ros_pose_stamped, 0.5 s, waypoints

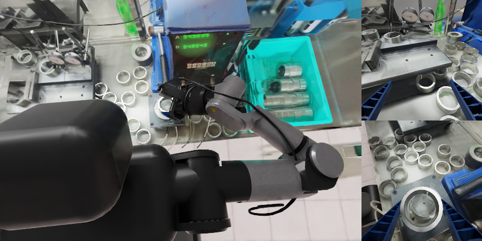R 270 -145 167, 25 62 -74, 93 -37 0, 67. L 237 311 136, 91 -28 -30, -30 -95 -1, 101. Camera 46 -179 844, 22 -2 -97, -10 -99 0
right_pose: {position: {x: 0.2696, y: -0.1450, z: 0.1671}, orientation: {x: -0.773, y: -0.522, z: -0.296, w: 0.203}}
right_gripper: {position: 0.0669}
left_pose: {position: {x: 0.2365, y: 0.3105, z: 0.1357}, orientation: {x: 0.796, y: -0.125, z: 0.586, w: 0.086}}
left_gripper: {position: 0.1010}

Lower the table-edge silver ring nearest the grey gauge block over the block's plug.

right_pose: {position: {x: 0.2745, y: -0.1394, z: 0.1669}, orientation: {x: -0.773, y: -0.523, z: -0.298, w: 0.202}}
right_gripper: {position: 0.0524}
